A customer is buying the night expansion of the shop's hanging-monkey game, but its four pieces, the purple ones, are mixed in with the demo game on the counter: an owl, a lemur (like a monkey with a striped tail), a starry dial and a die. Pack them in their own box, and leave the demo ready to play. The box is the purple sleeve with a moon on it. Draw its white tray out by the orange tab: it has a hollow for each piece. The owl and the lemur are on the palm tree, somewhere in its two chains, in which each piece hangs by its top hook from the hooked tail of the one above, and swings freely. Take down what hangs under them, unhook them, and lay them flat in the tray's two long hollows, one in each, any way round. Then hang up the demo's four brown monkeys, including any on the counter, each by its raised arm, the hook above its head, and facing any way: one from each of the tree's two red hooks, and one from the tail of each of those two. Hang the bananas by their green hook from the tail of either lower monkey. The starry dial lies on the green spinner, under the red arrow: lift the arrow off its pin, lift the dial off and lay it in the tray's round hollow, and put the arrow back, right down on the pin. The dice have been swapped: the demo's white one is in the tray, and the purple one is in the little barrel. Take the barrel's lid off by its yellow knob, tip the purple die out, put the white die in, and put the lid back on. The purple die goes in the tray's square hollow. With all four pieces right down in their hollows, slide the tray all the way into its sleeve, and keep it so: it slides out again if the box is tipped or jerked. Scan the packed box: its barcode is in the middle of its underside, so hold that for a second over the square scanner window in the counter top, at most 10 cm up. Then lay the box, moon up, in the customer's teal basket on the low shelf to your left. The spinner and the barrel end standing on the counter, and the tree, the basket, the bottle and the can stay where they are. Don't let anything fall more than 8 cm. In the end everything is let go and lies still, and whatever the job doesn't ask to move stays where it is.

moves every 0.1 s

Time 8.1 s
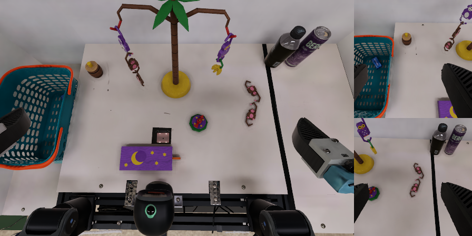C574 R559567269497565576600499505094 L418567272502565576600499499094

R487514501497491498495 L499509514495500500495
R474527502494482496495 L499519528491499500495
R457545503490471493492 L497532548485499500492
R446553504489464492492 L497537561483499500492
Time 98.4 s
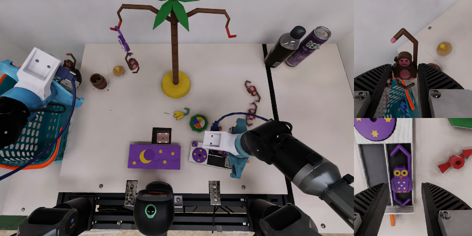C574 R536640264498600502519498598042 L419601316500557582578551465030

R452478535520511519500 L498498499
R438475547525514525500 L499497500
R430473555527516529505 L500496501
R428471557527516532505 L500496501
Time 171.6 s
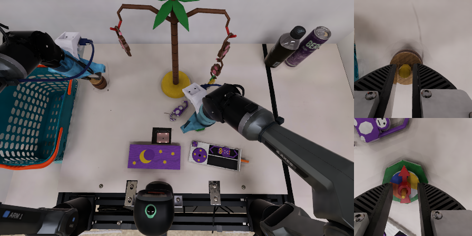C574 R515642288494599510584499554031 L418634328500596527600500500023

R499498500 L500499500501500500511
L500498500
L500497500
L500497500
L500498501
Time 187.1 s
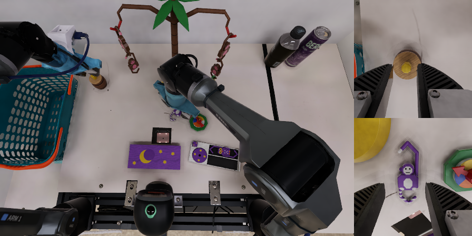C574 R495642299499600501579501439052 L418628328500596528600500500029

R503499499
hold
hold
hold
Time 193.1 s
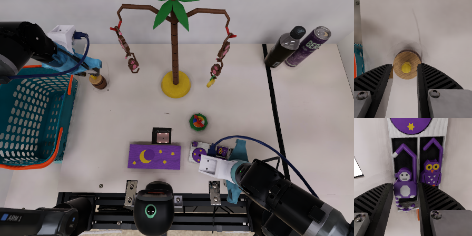C574 R537641252506599512519487597030 L418628328500596528600500500029

R498494506503499501500
R498495505
R498496504
R498497502
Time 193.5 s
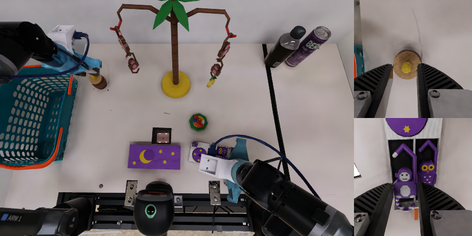C574 R536640253505599514518485597030 L418628328500596528600500500029

hold
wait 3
R501507500
R500513501500499500500
R501516500
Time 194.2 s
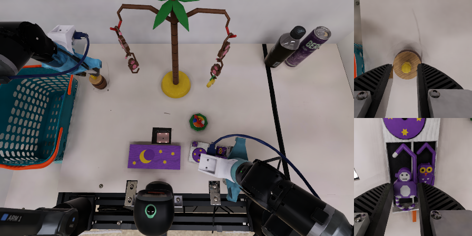C574 R536641254504599516518484597030 L418628328500596528600500500029

R502518499
R502513498
R502509499
R502506497
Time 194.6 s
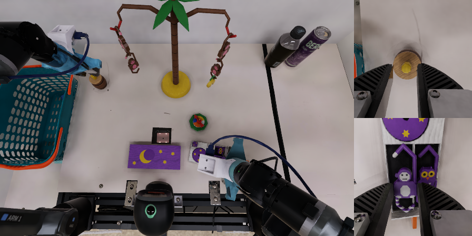C574 R535643254504599516517484597030 L418628328500596528600500500029

R502506495
R502506493
R502506492
R502505493
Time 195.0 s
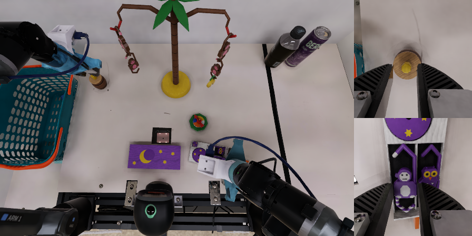C574 R535644253505599515517484597030 L418628328500596528600500500029

R502504495
R502504496
R503504497
R503504497
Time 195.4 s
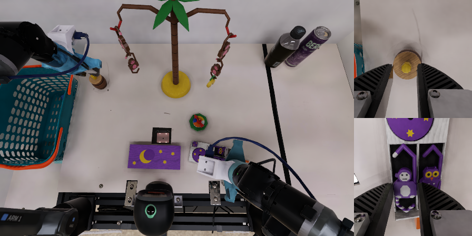C574 R535644253505599515517484597030 L418628328500596528600500500029

R503504497
R502503498
R500502499
hold
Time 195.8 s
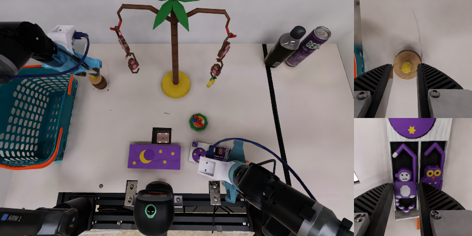C574 R536645252505599515517484597030 L418628328500596528600500500029

hold
hold
R500500500500500500514
hold
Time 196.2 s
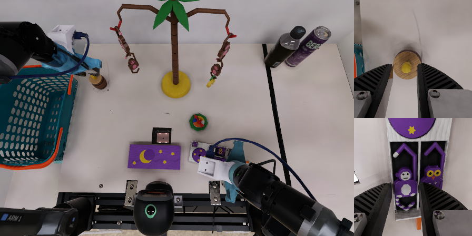C574 R536645252505599515518484597038 L418628328500596528600500500029

hold
R500500500500500500492
R500500500500500500492
R500500500500500500493
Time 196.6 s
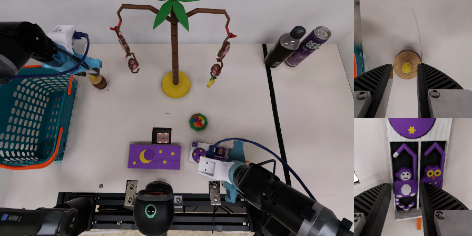C574 R536645252505599515518484597035 L418628328500596528600500500029

hold
hold
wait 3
R500494500
R500488500
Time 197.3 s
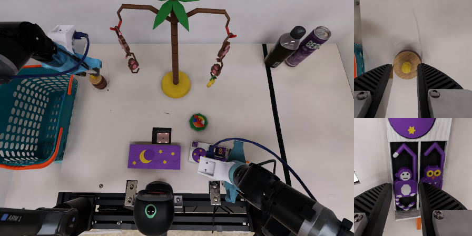C574 R536644252505599515518484597034 L418628328500596528600500500029

R501483499
R500481499
R499486499
R499492499
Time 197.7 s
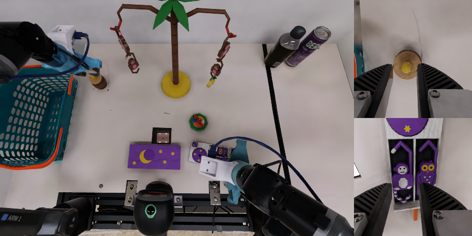C574 R536640253505599516518483597034 L418628328500596528600500500029

R498495499
R498496499
R498496499
R497496500
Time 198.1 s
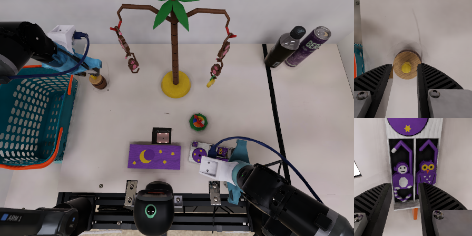C574 R536640252505599516518483597034 L418628328500596528600500500029

R498497499
R499498500
hold
hold
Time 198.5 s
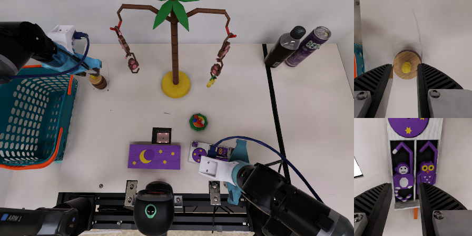C574 R536639252505599516517484597034 L418628328500596528600500500029

hold
hold
R507492500497500504500 L511498487500509498511
R515485501495500507500 L523496474500518496511
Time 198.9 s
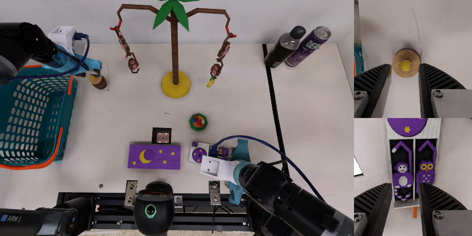C574 R537638253502599514518485597034 L419628326502596527600499496036

R523487502493499509495 L538494457502531494523
R528492503492498510495 L549491448505538492518
R530501503493498510495 L556491442507543491527
R530507503495498511500 L558491440509544490518
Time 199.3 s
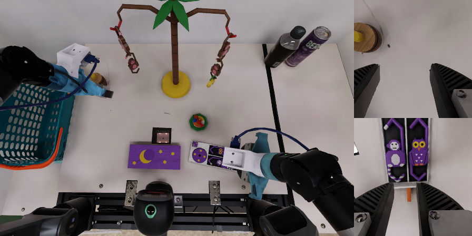C574 R547635255492599507521495598028 L433626308521594525590491457068

R525515500496498510500 L558492439511544490526
R521523495496498508500 L557493438512544490517
R511519494497498505500 L556494436513543489514
R505513497 L554495435514542488506
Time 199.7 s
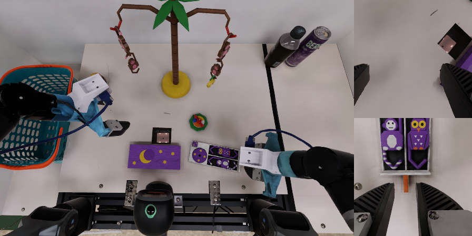C574 R553639254483599503518500598027 L451624287543588520559490420092

R501507498 L550496436514540488500
R500505498 L547496438513538488500
R500506497 L537497449511530490500
R500506497 L529497459508524491500
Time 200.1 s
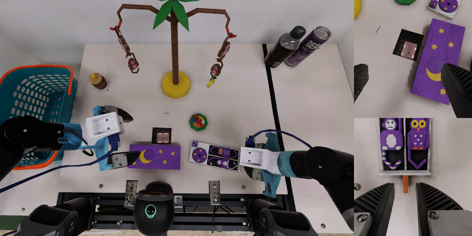C574 R553640254483598503518500598027 L464624270559580513523498403093

R501504498 L517498474504514494500
R501502499 L510498485502508496500
L506498491500504498500
L505499493
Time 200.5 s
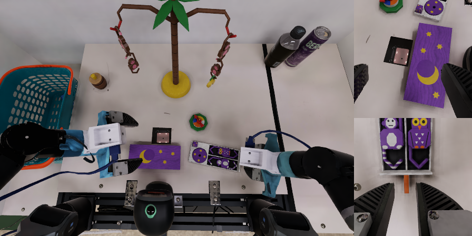C574 R553641254483598503519500598027 L466623267562578510516501401093

L504499493
L504499493
L503499494
L502500495
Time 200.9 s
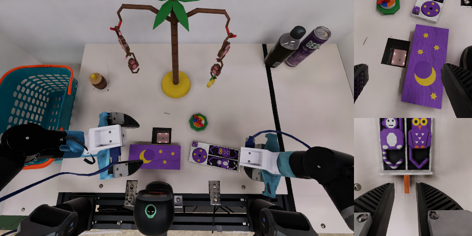C574 R553641253483598503519501598027 L467623266563577509514500401093

L501500497
hold
hold
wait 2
R499507501
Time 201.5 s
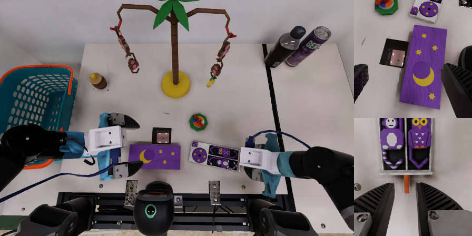C574 R553641253483598503519501598027 L467623265563577509514500401093

R498514501
R498517502
R498516502
R498510502
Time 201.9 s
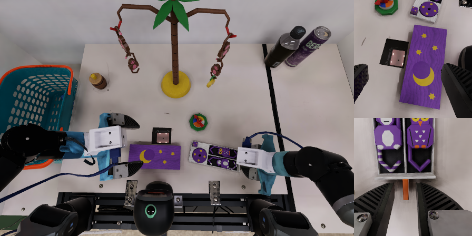C574 R553646254483598502520501598027 L467623265563577509514500401093

R499505501
R499501501501500500495
R499500500500500500495
R499500500500499500492
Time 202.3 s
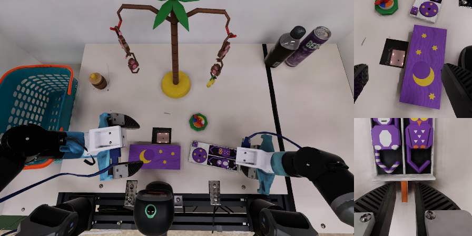C574 R553647254483598503520500598022 L467623265563577509514500401093

R499500500500499500492
R499500500500500500492
R499500500500500500493
R500500500500500500494
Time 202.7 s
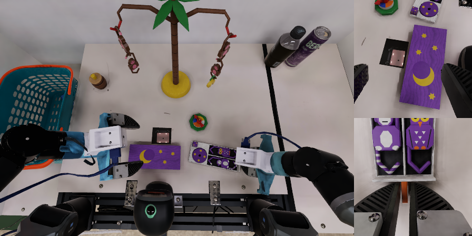C574 R553647254483598503519501598010 L467623265563577509514500401093

R500500500500500500495
R500500500500500500495
R500500500500500500495
R500500500500500500495
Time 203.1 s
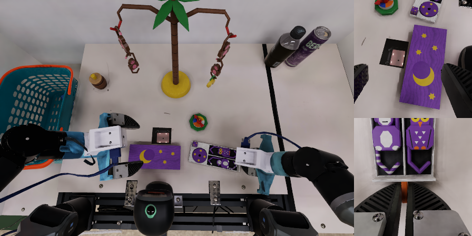C574 R553647254483598503519501598007 L467623265563577509514500401093

R500500500500500500495
R500500500500500500506
hold
hold
hold
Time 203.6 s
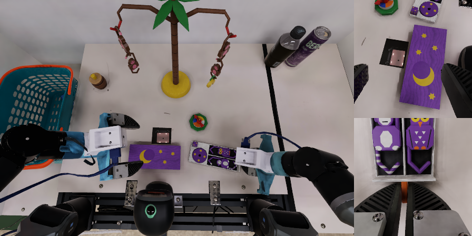C574 R553647254483598503519501598007 L467623265563577509514500401093

R500500500500500500490
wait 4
R499496499
R497493498
R492493494
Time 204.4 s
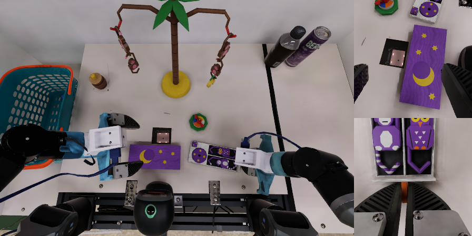C574 R552646254482598503519500598007 L467623265563577509514500401093

R489494491
R487495488
R487497486
R489498489499501499494
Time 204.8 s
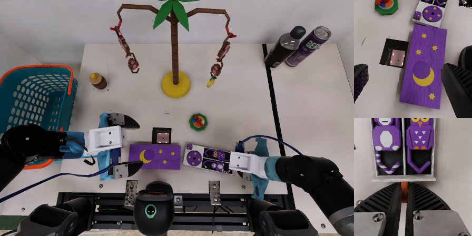C574 R547645251482598504519500598007 L467623265563577509514500401093

R490498492
R491498496
R492498498
R496498500
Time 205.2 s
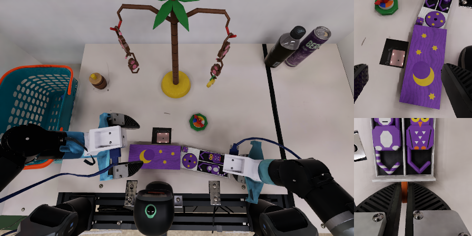C574 R543645249482598502520502598007 L467623265563577509514500401093

R499498501
R501498502
R502498502
R502498503
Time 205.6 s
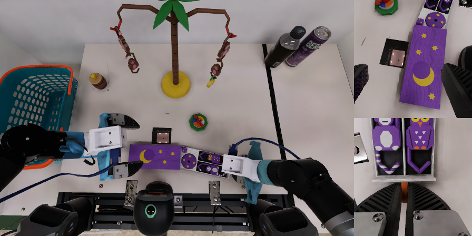C574 R543645248482598502520502598007 L467623265563577509514500401093

R502498503
R501498502
R501498502
R500498502
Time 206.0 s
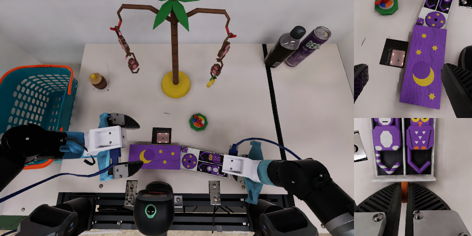C574 R544645249483599502520501598007 L467623265563577509514500401093

hold
hold
R500499502
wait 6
R500503498500500500509
R500505497
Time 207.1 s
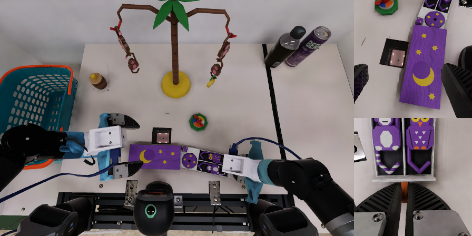C574 R543645249483599503520501598007 L467623265563577509514500401093

R500506495500499500500
R499506493500497500500
R499505497500495500500
R498505500499493500500
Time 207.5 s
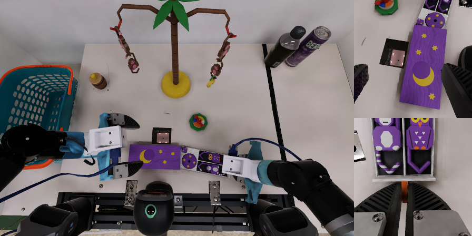C574 R543645249483598504517499598007 L467623265563577509514500401093

R497504503499492500500
R496503506499492500500
R497502505499495501500
R497503501499497501500
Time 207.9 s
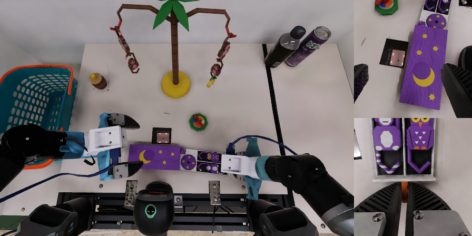C574 R543646251483599502510499599007 L467623265563577509514500401093

R498503498
R498503498
R498503497
R499503498
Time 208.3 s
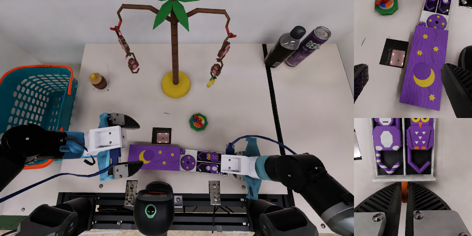C574 R543646251483599502510499600007 L467623265563577509514500401093

R499502498
R499502498
R500501498
R500501498
R501501498
R501501498
R501501498
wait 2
R499500502500499499500
R498499504500497499500
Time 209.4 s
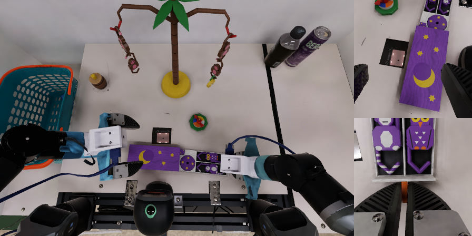C574 R542646251482598501509500600007 L467623265563577509514500401093

R497499507500497499500
R495497510500496499500
R490497509501497499500
R486497508
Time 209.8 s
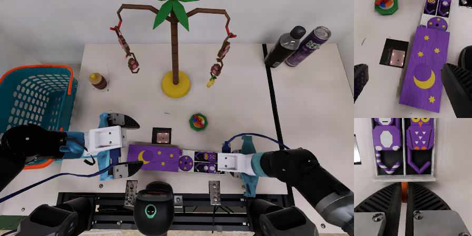C574 R540647252483598499506502600007 L467623265563577509514500401093

R483497507
R482498507
R479497507502500500514
R477497507502500500507
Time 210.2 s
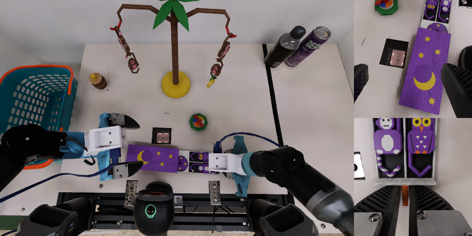C574 R534647251483599498505503600014 L467623265563577509514500401093

R472497509502500504500
R467496510503501507500
R460496511503501512500
R454495510504501515500
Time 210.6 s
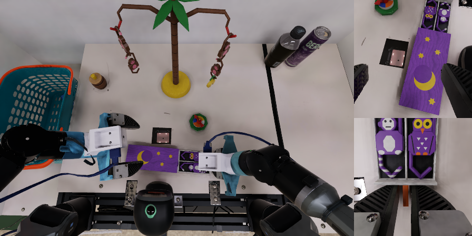C574 R525647252477597498505503600014 L467623265563577509514500401093

R452494510504501518500
R451494510504501518500
R455495509503500517500
R458496506502500515500
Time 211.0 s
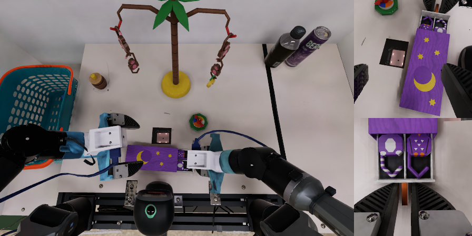C574 R510646254459591501505501600014 L467623265563577509514500401093

R465497505502500512500
R469497504502500509500
R476498503501500505500
R479497503501500503500
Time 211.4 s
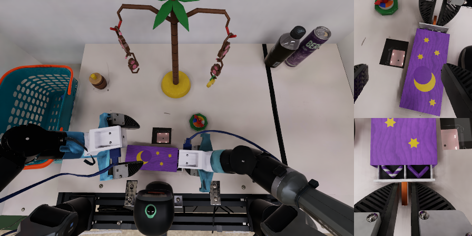C574 R502647254451587501505501600014 L467623265563577509514500401093

R481496505
R481495506
R481495506
R481495506
